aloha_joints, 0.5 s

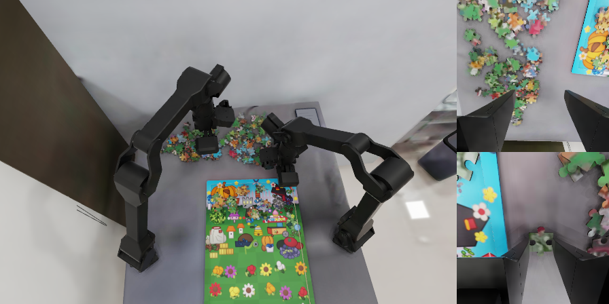R joints -18 102 61 -50 1 -55, 252 -155 12, 0 -1 -100, 100 -5 0, 23. L joints 23 117 114 -87 0 53, 319 93 152, 0 1 -100, -100 -4 0, 55. Camera -97 47 847, 46 -2 -89, -8 -100 -2
[0.406, 2.044, 1.989, -1.524, -0.006, 0.931, 0.64, -0.314, 1.778, 1.063, -0.866, 0.010, -0.955, 0.26]

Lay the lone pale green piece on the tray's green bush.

[0.406, 2.044, 1.989, -1.524, -0.006, 0.931, 0.65, -0.164, 1.533, 0.921, -0.986, -0.003, -0.761, 0.21]
